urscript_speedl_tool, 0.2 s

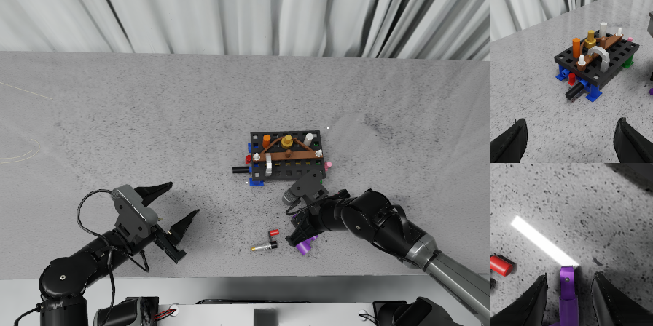R 131 710 152, -31 93 19, 76 13 64, 32. L -121 581 154, 64 37 68, 71 4 -70, 67. Camera 740, 0 93 37, 100 0 0

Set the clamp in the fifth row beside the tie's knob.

speedl(in_tool([-0.003, -0.002, 0.015, 0.00, 0.00, 0.00]), a=5) # right
rq_move(175) # right
speedl(in_tool([0.000, 0.000, 0.000, 0.00, 0.00, 0.00]), a=5) # left
rq_move(81) # left
